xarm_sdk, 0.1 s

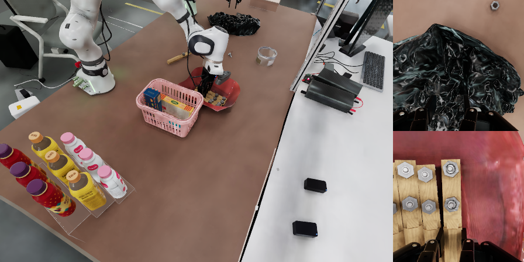R 556 -370 47, -4 -28 -96, -11 -95 28, 27. L 379 499 160, 0 0 -100, -96 -29 0, 44. Camera 847 -1137 852, -22 55 -80, 89 45 6
right.set_servo_cartesian([555.6, -370.0, 46.7, 163.8, 0.4, -6.8])
right.set_gripper_position(250)
left.set_servo_cartesian([378.8, 499.3, 159.7, 179.8, 0.1, -73.1])
left.set_gripper_position(411)

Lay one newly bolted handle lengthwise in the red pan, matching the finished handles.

right.set_gripper_position(38)
left.set_servo_cartesian([378.6, 499.1, 159.6, 179.8, 0.1, -73.1])
